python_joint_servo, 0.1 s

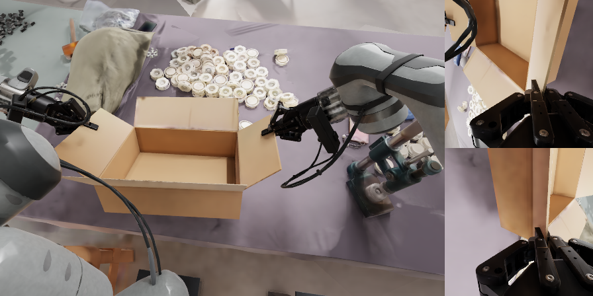R joints -18 4 27 -127 55 114 -5, 483 -2 263, -14 76 -64, 34 64 68, 4. L joints 39 25 12 -95 -36 76 30, 442 514 259, 0 -79 -62, -45 55 -70, 4. Camera 127 85 848, 45 5 -89, 12 -99 0
right.servo_j([-0.313, 0.064, 0.470, -2.214, 0.959, 1.984, -0.089])
right.gripper.move(0.004)
left.servo_j([0.672, 0.436, 0.204, -1.658, -0.626, 1.329, 0.528])
left.gripper.move(0.004)

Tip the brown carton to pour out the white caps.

right.servo_j([-0.286, -0.073, 0.498, -2.368, 1.021, 2.123, -0.213])
right.gripper.move(0.000)
left.servo_j([0.654, 0.313, 0.206, -1.843, -0.591, 1.496, 0.687])
left.gripper.move(0.000)
